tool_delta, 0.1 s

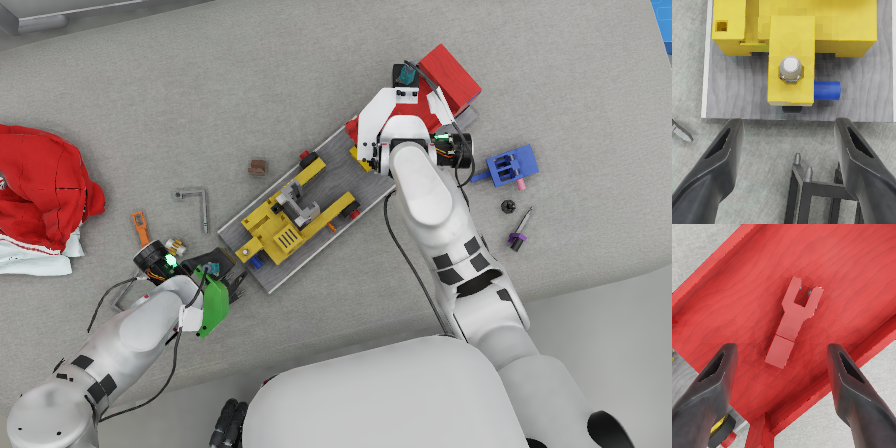R 87 900 201, 1 91 40, 100 0 -1, 39. L -133 961 31, 48 75 46, 66 3 -75, 41. Camera 1023, 1 100 9, 100 -1 0

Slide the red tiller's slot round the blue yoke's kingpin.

R498503502501490506501 L500500500500500500501
